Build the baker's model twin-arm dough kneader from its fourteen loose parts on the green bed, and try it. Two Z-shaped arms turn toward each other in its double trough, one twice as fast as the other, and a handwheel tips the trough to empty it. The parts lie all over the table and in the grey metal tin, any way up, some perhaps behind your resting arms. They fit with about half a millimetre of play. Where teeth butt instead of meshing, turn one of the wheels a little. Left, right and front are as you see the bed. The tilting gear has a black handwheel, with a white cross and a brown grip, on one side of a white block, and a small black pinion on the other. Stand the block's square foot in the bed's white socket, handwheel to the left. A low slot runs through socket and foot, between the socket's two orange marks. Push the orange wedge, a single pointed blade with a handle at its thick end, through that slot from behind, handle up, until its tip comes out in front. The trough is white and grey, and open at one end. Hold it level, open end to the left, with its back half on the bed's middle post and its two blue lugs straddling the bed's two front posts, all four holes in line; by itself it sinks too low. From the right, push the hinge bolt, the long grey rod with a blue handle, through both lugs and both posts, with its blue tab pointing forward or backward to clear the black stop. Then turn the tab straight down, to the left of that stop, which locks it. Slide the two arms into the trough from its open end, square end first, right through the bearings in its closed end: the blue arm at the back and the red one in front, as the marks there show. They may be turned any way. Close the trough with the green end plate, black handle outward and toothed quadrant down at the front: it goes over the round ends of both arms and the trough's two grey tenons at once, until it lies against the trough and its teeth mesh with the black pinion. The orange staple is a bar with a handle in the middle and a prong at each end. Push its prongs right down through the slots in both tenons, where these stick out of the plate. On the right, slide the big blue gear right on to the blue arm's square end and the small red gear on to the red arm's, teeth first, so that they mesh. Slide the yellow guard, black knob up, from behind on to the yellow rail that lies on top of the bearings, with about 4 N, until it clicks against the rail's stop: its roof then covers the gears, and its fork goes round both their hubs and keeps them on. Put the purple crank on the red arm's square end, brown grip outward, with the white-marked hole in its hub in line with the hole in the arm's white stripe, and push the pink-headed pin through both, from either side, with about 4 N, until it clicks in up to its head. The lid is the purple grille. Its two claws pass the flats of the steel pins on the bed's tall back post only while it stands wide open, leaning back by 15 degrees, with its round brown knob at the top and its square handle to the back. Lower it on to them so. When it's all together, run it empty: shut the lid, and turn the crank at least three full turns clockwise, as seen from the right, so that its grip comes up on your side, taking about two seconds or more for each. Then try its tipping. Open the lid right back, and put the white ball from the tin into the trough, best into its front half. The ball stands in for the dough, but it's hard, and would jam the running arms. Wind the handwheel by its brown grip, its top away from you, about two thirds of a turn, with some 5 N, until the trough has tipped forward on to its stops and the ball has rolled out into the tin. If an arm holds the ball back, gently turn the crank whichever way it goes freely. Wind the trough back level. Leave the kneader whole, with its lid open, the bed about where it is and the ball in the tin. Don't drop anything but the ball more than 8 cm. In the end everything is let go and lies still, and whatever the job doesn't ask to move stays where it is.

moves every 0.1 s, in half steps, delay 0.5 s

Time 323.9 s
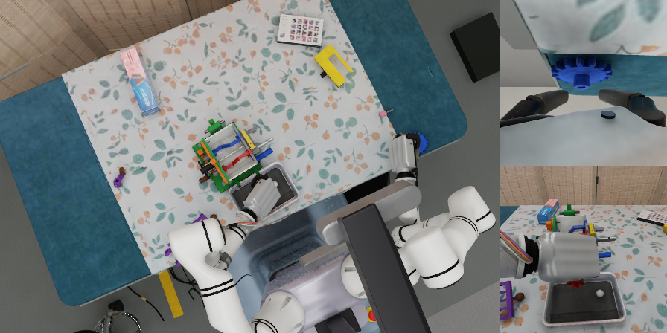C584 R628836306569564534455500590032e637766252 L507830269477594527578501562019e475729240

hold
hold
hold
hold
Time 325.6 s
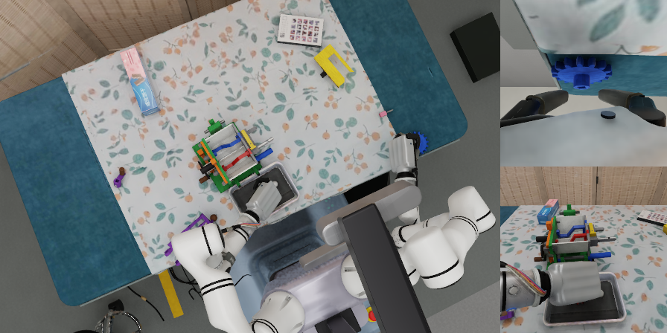C584 R628836306569564534455500590032e637766252 L508839269478594527578500563019e474742238

L500500500500500500526
L500500500500500500506
hold
hold
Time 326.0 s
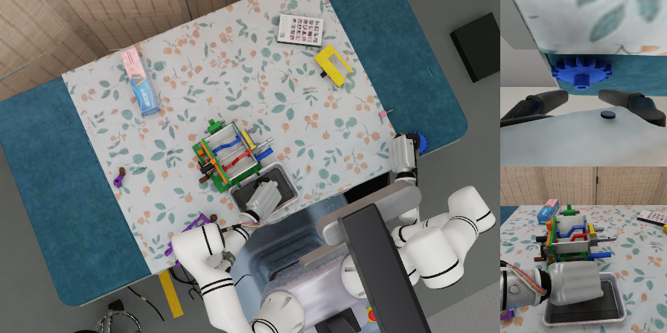C584 R628836306569564534455500590032e637766252 L508839269478594527578500563022e474741238

hold
hold
hold
hold
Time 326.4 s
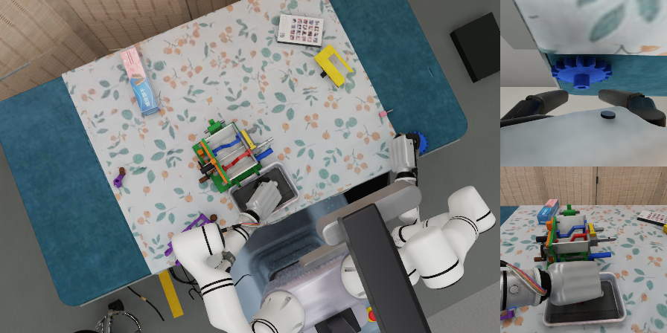C584 R628836306569564534455500590032e637766252 L508839269478594527578500563046e474741238

hold
R511510504
R519516508
R520518507
R511510504
R510510503
R510510503
R511510504
R511510504
R511510504
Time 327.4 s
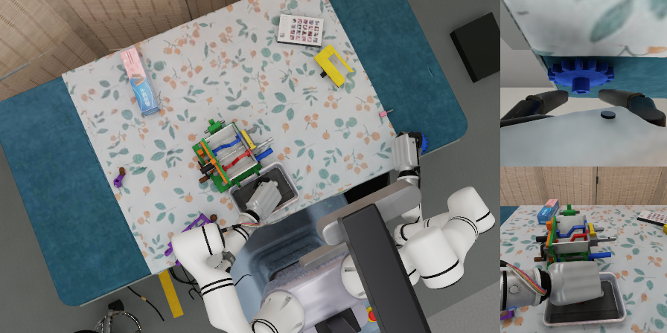C584 R631838308569564534455500589032e637766252 L508839269478594527578500563046e474741238

R511510504
R506508501
R504504499
R502502499500500500465
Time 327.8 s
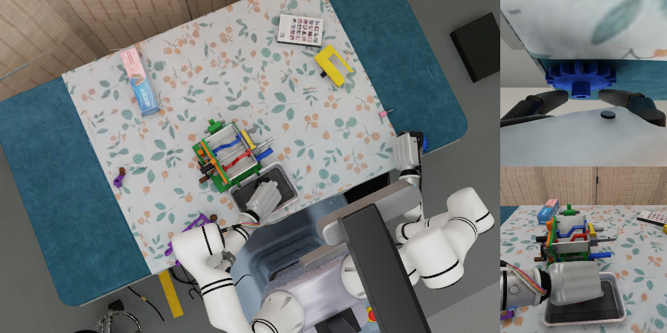C584 R633840309568564534455500589032e636767251 L508839269478594527578500563047e474741238

R502500499500500500465
R499500498500500500485
R499500498498500501485
R500500500500500500485
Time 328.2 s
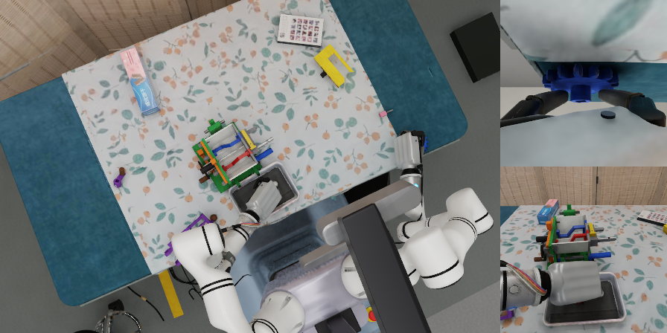C584 R634841309569564534455500589025e636767251 L508839269478594527578500563047e474741238

hold
hold
hold
hold
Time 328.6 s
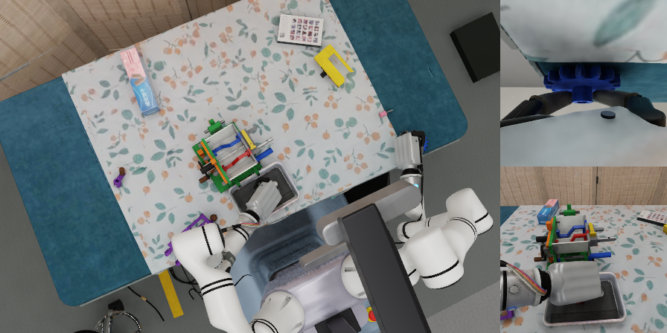C584 R633841309568564534455500589019e636767251 L508839269478594527578500563047e474741238

R500484500 L504484495
R500466500 L507468490
R502452503 L510458490
R502452503 L511458492
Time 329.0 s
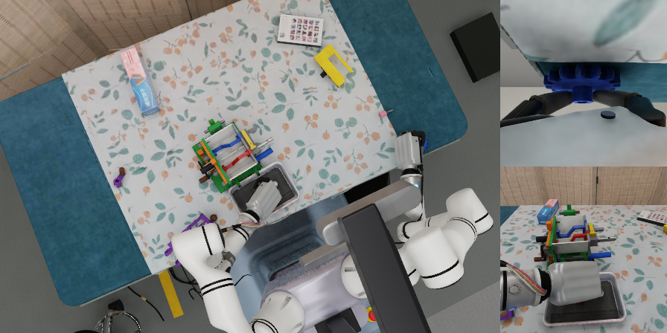C584 R634841309569564534455500589019e637766251 L508839269478594527578500563047e474740238

R466470525496496515490 L487442470507488492500
R432486546494494529490 L462428446509476486500
R401490562495492539490 L438424424510464480500
R391488565493490543490 L430420420513460478500
R381482562489490546490 L415436414515454474500
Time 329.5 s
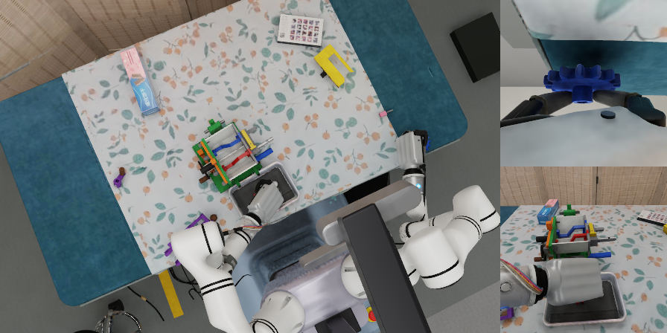C584 R633834309567566534455500589019e639761255 L509831265478594528577499563047e471738238

R379480556488490544490 L408452411516450471500e390568358
R373482548488490544490 L400466407514448469500e394552332
R373486541487490542490 L394472410517448470500
R370486533484492542490 L394476410517450472500
